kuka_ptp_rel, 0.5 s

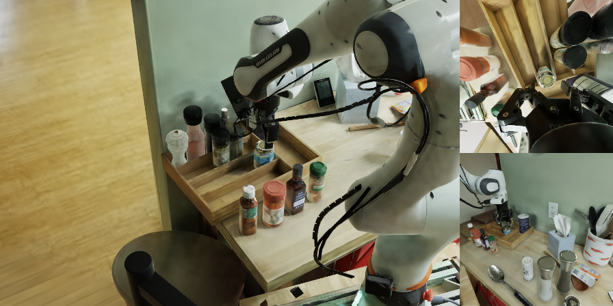R joints -16 -4 33 -139 3 137 104, 462 137 113, 0 -1 -100, 100 0 0, 69. Camera -539 495 984, 73 -19 -66, -26 -97 -1

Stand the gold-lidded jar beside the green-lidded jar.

PTP_REL {A1 0.03, A2 3.24, A3 -0.10, A4 -0.73, A5 -2.72, A6 3.38, A7 2.00}
GRIP(68.3)
